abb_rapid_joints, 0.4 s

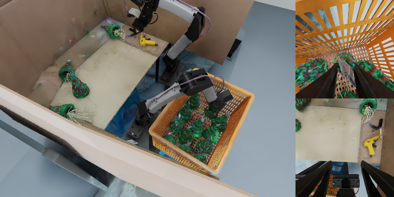R joints 0 64 77 -79 0 0, 229 -209 271, 41 0 -91, 0 -100 0, 62. L joints -139 144 82 5 -18 -23, -364 -183 -83, -19 -58 -79, -94 33 -2, 33. Camera -235 586 968, 24 -48 -85, -89 -45 0
T_ROB_R: MoveAbsJ [0.1,64.0,76.7,-78.6,-0.1,-0.1], vmax, fine, tool0;
T_ROB_R: g_MoveTo 62.0;
T_ROB_L: MoveAbsJ [-138.7,144.1,82.5,5.2,-18.1,-23.1], vmax, fine, tool0;
T_ROB_L: g_MoveTo 33.5;

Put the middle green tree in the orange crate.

T_ROB_R: g_MoveTo 62.3;
T_ROB_L: MoveAbsJ [-138.7,146.5,84.2,7.3,-18.3,-23.1], vmax, fine, tool0;
T_ROB_L: g_MoveTo 0.0;
